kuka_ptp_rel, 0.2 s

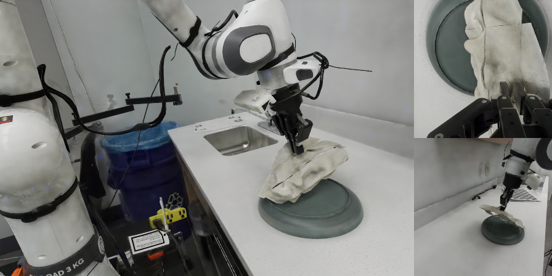R joints 18 1 -13 -138 -2 150 8, 537 50 149, 18 -1 -98, 1 100 -1, 13. Camera 187 -449 404, 23 92 -31, 94 -30 -16

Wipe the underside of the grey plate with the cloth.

PTP_REL {A1 -0.43, A2 3.25, A3 0.36, A4 0.31, A5 1.65, A6 1.97, A7 -1.17}
GRIP(0.1)
